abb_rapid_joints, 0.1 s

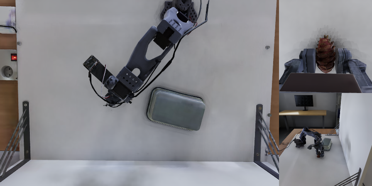R joints 39 35 -33 84 89, 206 -171 20, 6 -8 -99, -73 67 -10, 33. Camera 173 -120 618, 7 1 -100, -1 100 1
MoveAbsJ [39.3,35.2,-33.1,83.7,89.2], vmax, fine, tool0;
g_MoveTo 33.1;

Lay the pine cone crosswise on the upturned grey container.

MoveAbsJ [37.8,27.5,-32.4,86.2,89.3], vmax, fine, tool0;
g_MoveTo 12.8;
